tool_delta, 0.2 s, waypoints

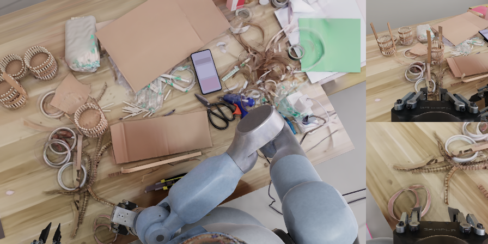R -208 1285 81, -47 87 15, 29 -1 96, 51. L -332 1093 40, 4 62 78, 100 3 -7, 22. Camera 1322, 0 96 28, 100 0 0

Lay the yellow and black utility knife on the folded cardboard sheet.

R488519477503499495501 L493524526486497512478
